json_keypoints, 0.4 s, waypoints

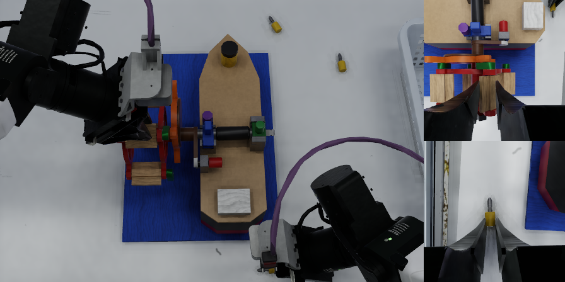R 133 -104 19, -9 71 -70, 99 11 -3, 12. L 292 92 184, 3 -76 -65, -100 -4 0, 19. Camera 4 4 860, 37 0 -93, 2 -100 1
{"right": {"points": [144.6, -189.1, 102.7, 117.4, -105.7, 19.2, 149.1, -102.3, 18.4]}, "left": {"points": [288.4, 183.5, 261.7, 272.7, 91.5, 183.9, 311.4, 93.0, 183.9]}}

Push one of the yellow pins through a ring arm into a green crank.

{"right": {"points": [144.5, -189.1, 102.7, 123.3, -105.1, 19.1, 143.2, -103.0, 18.5]}, "left": {"points": [284.5, 186.3, 267.1, 268.7, 94.1, 189.6, 307.3, 95.6, 189.6]}}
